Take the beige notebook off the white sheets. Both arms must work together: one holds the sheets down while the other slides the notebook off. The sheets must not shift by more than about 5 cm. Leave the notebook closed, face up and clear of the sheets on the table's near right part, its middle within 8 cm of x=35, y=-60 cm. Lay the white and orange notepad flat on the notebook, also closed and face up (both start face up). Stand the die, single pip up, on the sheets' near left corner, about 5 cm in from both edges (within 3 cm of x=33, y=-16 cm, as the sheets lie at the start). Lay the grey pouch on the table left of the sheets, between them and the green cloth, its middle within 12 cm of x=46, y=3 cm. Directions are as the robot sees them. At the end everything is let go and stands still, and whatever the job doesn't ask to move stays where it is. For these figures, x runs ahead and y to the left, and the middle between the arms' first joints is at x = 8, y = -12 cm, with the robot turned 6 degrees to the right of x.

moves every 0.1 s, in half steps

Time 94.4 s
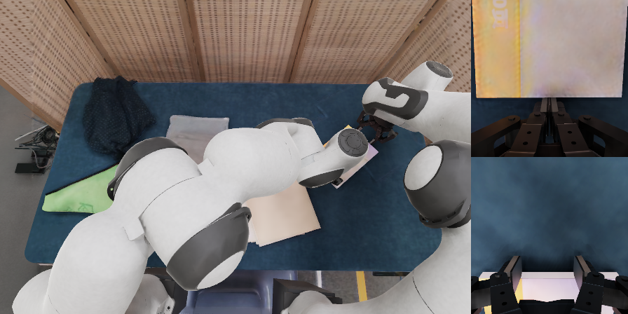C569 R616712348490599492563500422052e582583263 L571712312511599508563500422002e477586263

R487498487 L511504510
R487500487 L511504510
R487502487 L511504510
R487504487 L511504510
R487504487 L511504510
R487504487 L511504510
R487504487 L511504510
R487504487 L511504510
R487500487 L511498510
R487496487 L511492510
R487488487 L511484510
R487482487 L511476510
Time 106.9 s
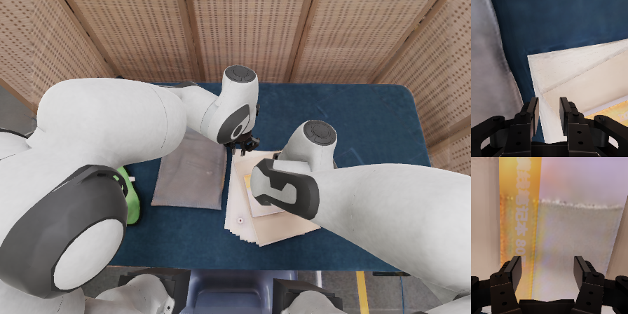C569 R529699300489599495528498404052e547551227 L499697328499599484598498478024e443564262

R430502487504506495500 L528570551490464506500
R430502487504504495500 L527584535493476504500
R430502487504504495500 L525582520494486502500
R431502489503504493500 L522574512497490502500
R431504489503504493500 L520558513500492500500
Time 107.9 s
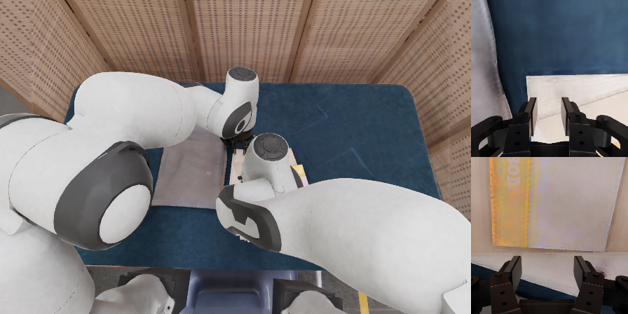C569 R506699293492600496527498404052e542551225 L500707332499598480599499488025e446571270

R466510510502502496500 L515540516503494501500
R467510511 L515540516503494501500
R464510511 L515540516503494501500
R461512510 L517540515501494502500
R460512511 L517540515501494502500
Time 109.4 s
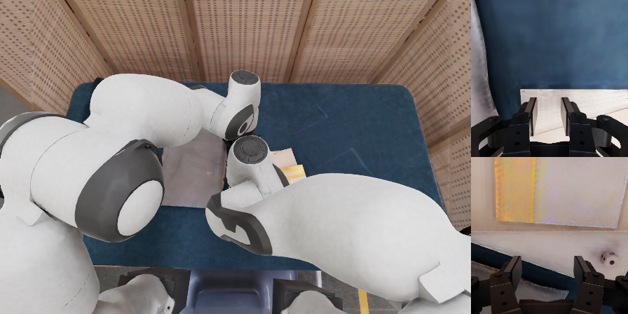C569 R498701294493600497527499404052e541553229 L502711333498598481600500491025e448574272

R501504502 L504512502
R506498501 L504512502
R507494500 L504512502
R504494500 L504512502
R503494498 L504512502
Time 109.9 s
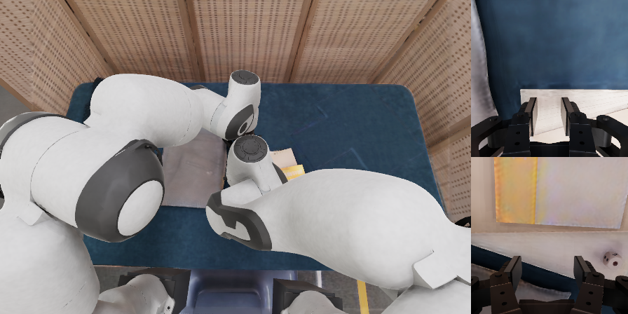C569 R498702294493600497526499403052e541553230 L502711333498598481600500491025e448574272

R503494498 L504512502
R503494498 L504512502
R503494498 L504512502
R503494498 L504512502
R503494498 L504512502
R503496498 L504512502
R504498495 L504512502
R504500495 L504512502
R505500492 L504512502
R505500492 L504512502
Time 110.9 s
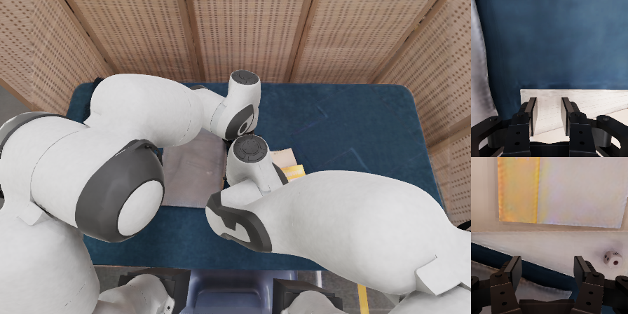C569 R498701294493600497526499404052e541553230 L502711333498598481600500491025e448574272

R504500495 L504512502
L504512502
L504512502
L504512502
L504512502
R502516499 L504512502
R503532498 L504512502
R503532498 L504512502
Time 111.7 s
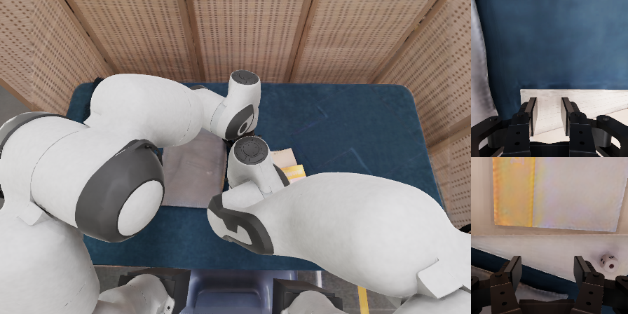C569 R499701293495600497526499404052e541553229 L502711333498598481600500491025e448574272

R500542500 L504512502
R497546502 L504512502
R493548504 L504512502
R490546504 L504512502
R490544504 L504512502
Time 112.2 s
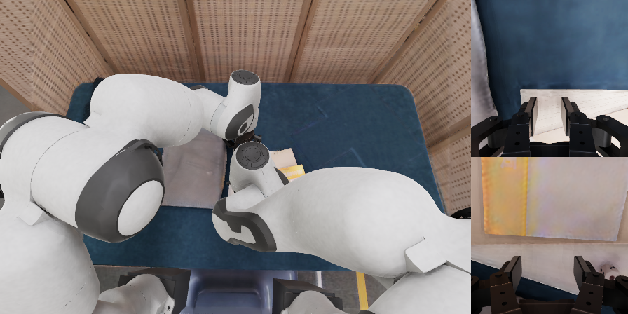C569 R501706292495600497526499404052e541554233 L502711333498598481600500491025e448574272

R489540505 L504512502
R490536506 L504512502
R488534508 L504512502
R489532509 L504512502
R489532509 L504512502
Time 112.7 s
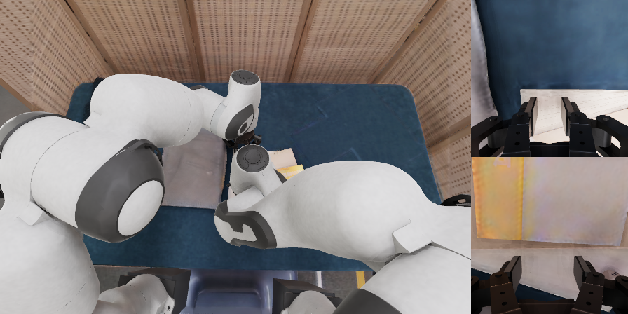C569 R501709292495600497526499404052e540555236 L502711333498598481600500491025e448574272

R488528510 L504512502
R488524510 L504512502
R488522510 L504512502
R488520510 L504512502
R488520510 L504512502
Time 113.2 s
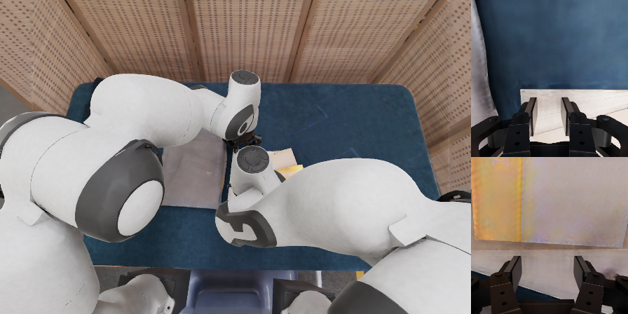C569 R501710292495600497526499404052e540556237 L502711333498598481600500491025e448574272

R488518510 L504512502
R489514509 L504512502
R492508510 L504512502
R495502508 L504512502
R499498503 L504512502
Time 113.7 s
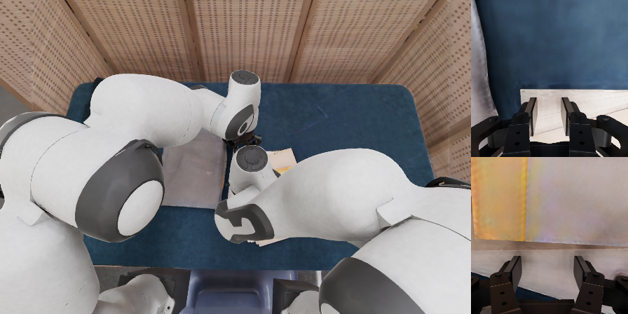C569 R499713293493600497526499403052e540558241 L502711333498598481600500491025e448574272

R502496499 L504512502
R502496496 L504512502
R502496496 L504512502
R502496496 L504512502
R502496496 L504512502
R503496498 L504512502
R503496498 L504512502
R503496498 L504512502
R503496498 L504512502
R506492498 L504512502
R510490501 L504512502
R513490501 L504512502
R517492501502502499500 L504512502
R520494502 L504512502
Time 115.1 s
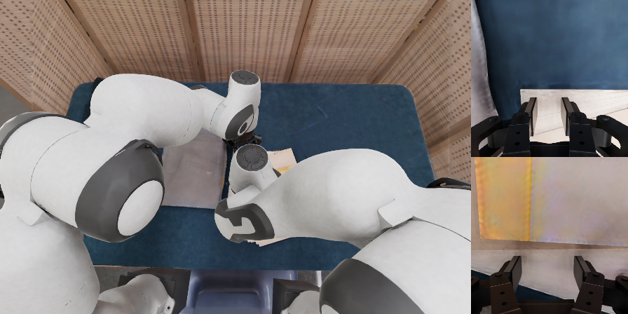C569 R500712294493600498526499403052e540558241 L502711333498598481600500491025e448574272

R522494500 L504512502
R522496500500504500500 L504512502
R522496500 L504512502
R527496502500506500500 L504512502
R533496503500506500500 L503512501
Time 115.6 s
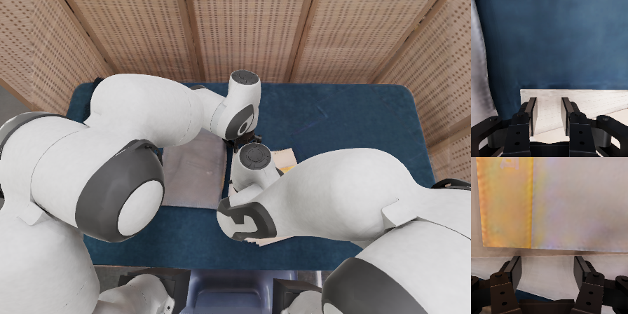C569 R502712295494600498524500403052e540558241 L502711334498598481600500491025e449574272

R538496504500508500500 L503512501
R541498505500510500500 L503512501
R538498504498508501500 L503512501
R534498502498508501500 L503512501
R531500500498508501500 L503512501
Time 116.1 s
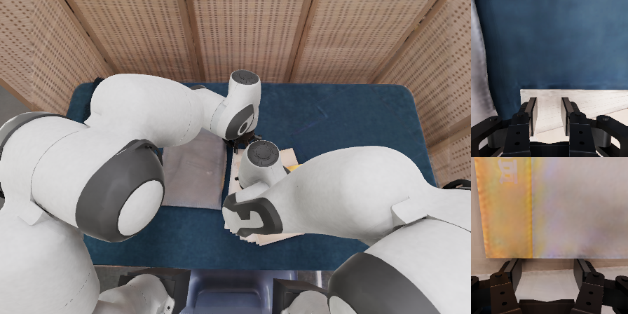C569 R506712297494600498520500402052e542558241 L502711334498598481600500491025e449574272

R531500500498506501500 L503512501
R529502498498506501500 L503512501
R526502496 L503512501
R523502495 L503512501
R519502493 L503512501
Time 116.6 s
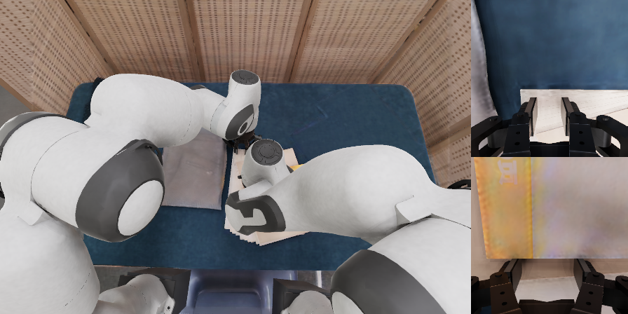C569 R508712298494600499518500402052e542557241 L502711334498598481600500491025e449574272

R517502494 L503512501
R516502492 L503512501
R516502492 L503512501
R516502492 L503512501
R512502492 L503512501
R508502495 L503512501
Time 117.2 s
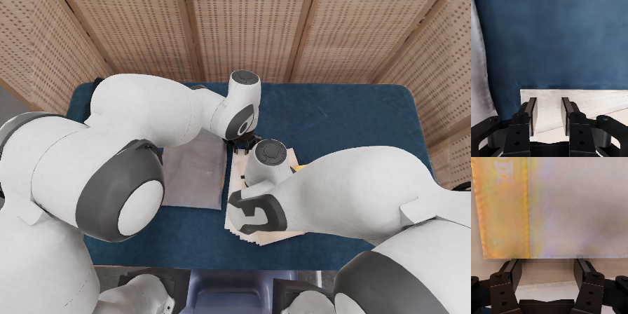C569 R510712298493600498516499401052e543557240 L502711334498598481600500491025e449574272

R502502496 L503512501
R498502497 L503512501
R496502498 L503512501
R496502498 L503512501
R496502498 L503512501
R496502498 L503512501
R496502498 L503512501
R496502498 L503512501
R496502498 L503512501
R496502498 L503512501
R490494495 L503514501
R482488495 L503516501
R467486490500496500500 L503516501
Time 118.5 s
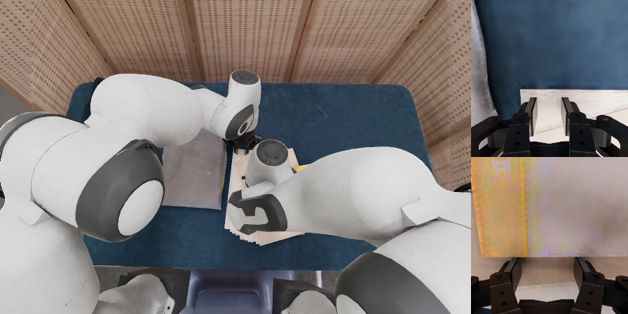C569 R510712297493600498517499401052e543557240 L502711334498598481600500491025e449574272

R456484487500492500500 L503518501
R445486488502488499500 L503518501
R438486488502486499500 L503518501
R447492496503488498500 L503518501
R459498502504492500500 L503518501
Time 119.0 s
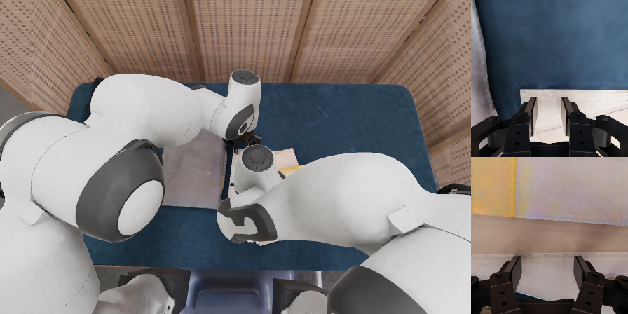C569 R502712292493600496525498403052e541557239 L502711334498598481600500491025e449574272

R477502512 L503518501
R487504517 L503518501
R491508520 L503518501
R492512521 L503518501
R495510522 L503518501
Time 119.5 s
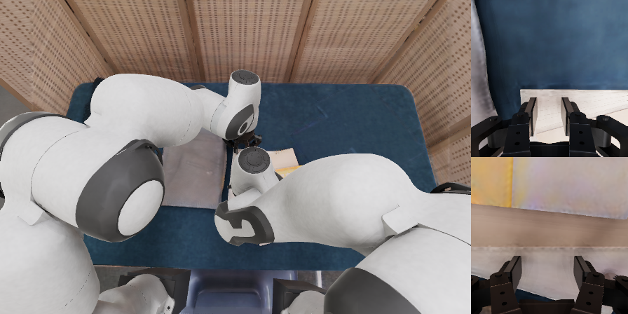C569 R501712291493600495527497404052e540557239 L502711334498598481600500491025e449574272

R497508525 L503518501
R498504527 L503518501
R501502528 L503518501
R505502530504504500500 L503518501
R508500531504504500500 L503518501
R511500533504504500500 L503518501
R516500533504504500500 L503518501
R519500533504506500500 L503518501
R521500534504506500500 L503518501
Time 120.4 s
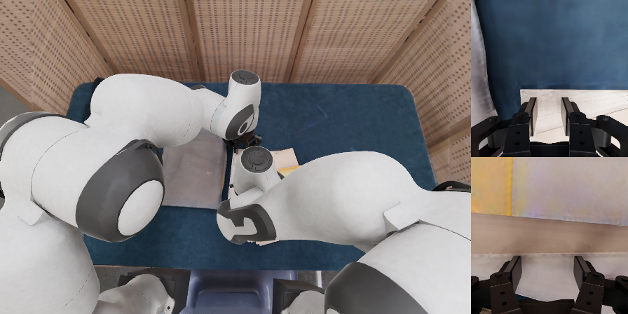C569 R502713292493600495525497403052e541557240 L502711334498598481600500491025e449574272

R526500533504508500500 L503518501
R530500533504510500500 L503518501
R539500535504510500500 L503518501
R543500534504512500500 L503518501
R545500533504512500500 L503518501
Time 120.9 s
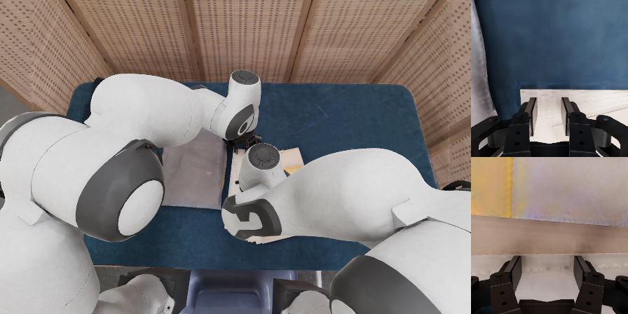C569 R506713294493600496521498402052e542557240 L502711334498598481600500491025e449574272

R543500530504512500500 L503518501
R540500526504510500500 L502518499
R533500522504508500500 L502518499
R532500520503508498500 L502518499
R533500519503508498500 L502518499
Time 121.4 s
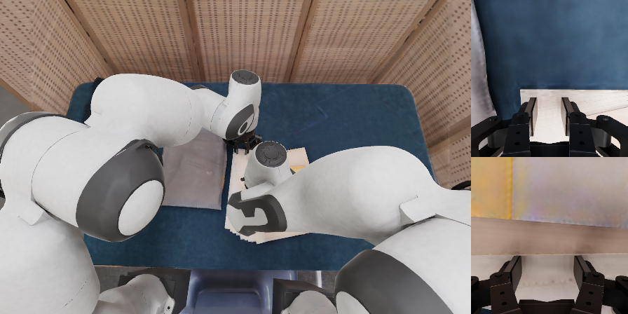C569 R510713296493600497517498402052e543557241 L502711334498598481600500491025e449574272

R536500520503510498500 L502518499
R538500519502510499500 L502518499
R532500517502510499500 L502518499
R529500515502508499500 L502518499
R523500514 L502518499
